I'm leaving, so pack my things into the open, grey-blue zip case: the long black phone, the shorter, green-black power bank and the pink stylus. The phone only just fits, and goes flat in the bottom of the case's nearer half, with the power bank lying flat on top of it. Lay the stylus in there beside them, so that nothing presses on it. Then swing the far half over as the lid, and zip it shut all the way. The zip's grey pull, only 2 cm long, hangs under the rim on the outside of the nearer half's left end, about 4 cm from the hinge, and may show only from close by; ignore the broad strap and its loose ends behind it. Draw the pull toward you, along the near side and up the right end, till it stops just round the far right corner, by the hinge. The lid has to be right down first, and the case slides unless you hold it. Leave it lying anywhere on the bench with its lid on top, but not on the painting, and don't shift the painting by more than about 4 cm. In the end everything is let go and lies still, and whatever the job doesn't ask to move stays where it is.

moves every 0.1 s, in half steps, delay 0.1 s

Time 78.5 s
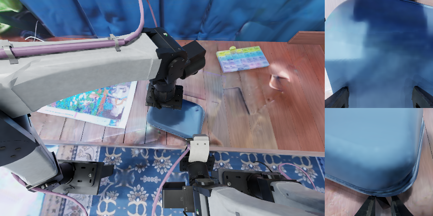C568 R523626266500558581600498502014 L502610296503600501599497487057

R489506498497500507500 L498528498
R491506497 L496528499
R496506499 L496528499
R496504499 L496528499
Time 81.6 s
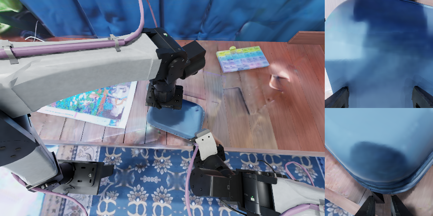C568 R527628265470569566590498544014 L502610296503600501599497487057

R499498496483458495500 L498532498
R491490497485456496500 L496528499
R489492498489464498500 L496528499
R490494500494474499500 L496528499
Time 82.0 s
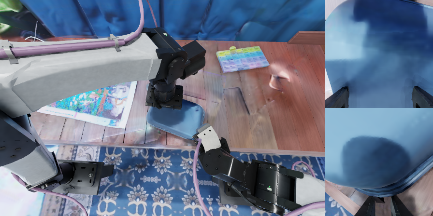C568 R530628267464576554583500556014 L502610296503600501599497487057

R490496502496482501500 L498528498
R493494505498488502500 L498528498
R495492509499494504500 L498528498
R493490509501496506500 L496528499
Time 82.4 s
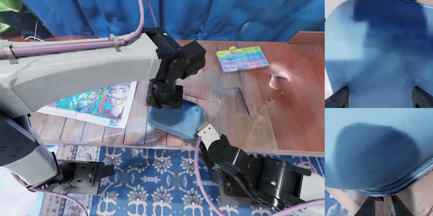C568 R532628267462578549579500561014 L502610296503600501599497487057

R489490508501496506500 L496528499
R487488504503496508500 L496528499
R487486504503498508500 L496528499
R485486505504498510500 L496528499
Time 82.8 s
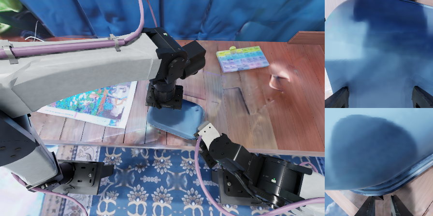C568 R533629267463579548579499562014 L502610296503600501599497487057

R487486506503498508500 L498528498
R487488504503498508500 L498528498
R487488504503498508500 L498528498
R487488506503500508500 L496528499
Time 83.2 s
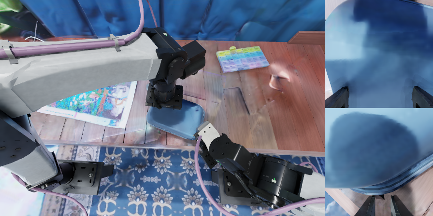C568 R532629267462579548578500562014 L502610296503600501599497487057

R491492506503500506500 L496528499
R492494503 L496528499
R496496503 L498528498
L498528498
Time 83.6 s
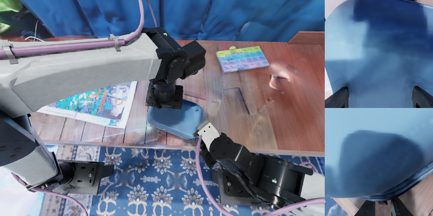C568 R531628268460578549578501563014 L502610296503600501599497487057

L496528499
L496528499
R498500502500488500500 L496532499
R496500503500478500500 L498534498
R495500505500468498500 L498536498
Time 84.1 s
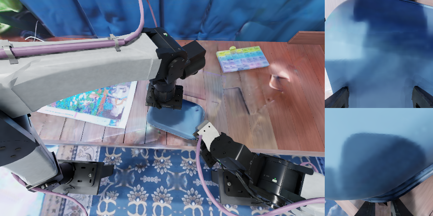C568 R531627268459578548577501564014 L502610296503600501599497487057

R490502500500460498500 L498540498
R488500498502450500500 L496546499
R486494498507442503500 L496552499
R487492504509440505500 L496552499
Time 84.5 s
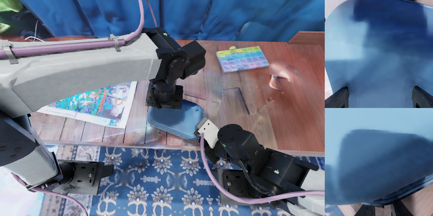C568 R532628269453579540567502575014 L502610296503600502599497487057

R487490508511438506500 L497550496
R486488514514438512500 L497544496
R488488516519436517500 L496538499
R486486511517448517500 L496538499
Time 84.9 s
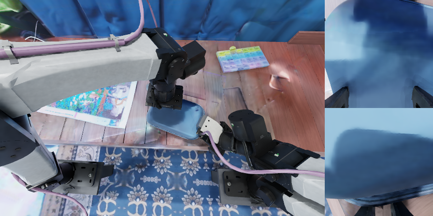C568 R534628273444577530549501587014 L502610296503600502599497487057

R485488507514464514500 L496536499
R487488506510478511500 L497532496
R491492508506488509500 L496530499
R494492511504492510500 L496528499
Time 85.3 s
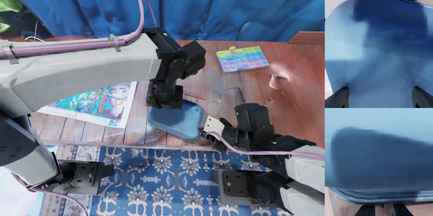C568 R535629275438575525537499593014 L502610296503600502599497487057

R498494511501496508500 L496528499
R502498512497500507500 L498528498
R503498508497502505500 L498528498
L496528499
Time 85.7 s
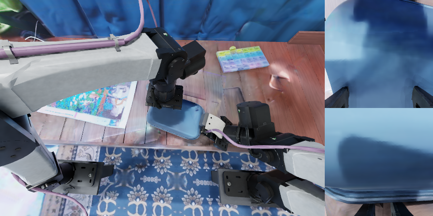C568 R536629277437573525537500593014 L502610296503600502599497487057

L496528499
R497498496 L498528498
R497498496 L497528496
R497498496 L497528496
R497500496 L496528499
